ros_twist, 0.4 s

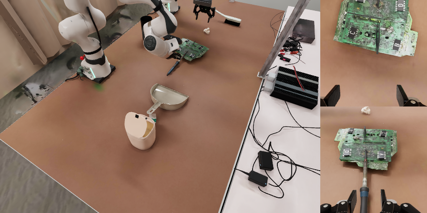R 436 -240 114, 9 74 -67, 99 -11 2, 43. L 456 135 186, -1 -6 -100, -100 0 1, 88. Camera 850 -1140 859, -32 52 -79, 87 50 -2

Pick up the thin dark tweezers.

right_twist: {linear: {x: -0.002, y: 0.006, z: 0.090}, angular: {x: 0.00, y: -0.01, z: -0.01}}
right_gripper: {position: 0.089}
left_twist: {linear: {x: 0.000, y: 0.000, z: 0.000}, angular: {x: 0.00, y: 0.00, z: 0.00}}
left_gripper: {position: 0.088}
